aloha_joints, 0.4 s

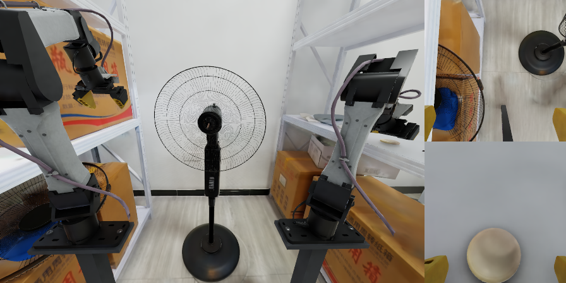R joints -53 101 77 -7 18 9, 272 -756 969, 25 -83 -49, -96 -29 1, 82. L joints 14 77 99 -84 6 12, 275 361 1066, 47 1 -88, 1 -100 0, 94. Camera -308 -4 1127, 95 -3 -32, -3 -100 2
[0.239, 1.352, 1.720, -1.466, 0.108, 0.212, 1.00, -0.926, 1.771, 1.349, -0.121, 0.315, 0.162, 0.87]

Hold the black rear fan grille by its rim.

[0.239, 1.352, 1.720, -1.466, 0.108, 0.212, 1.00, -0.916, 1.732, 1.330, -0.136, 0.303, 0.178, 0.87]
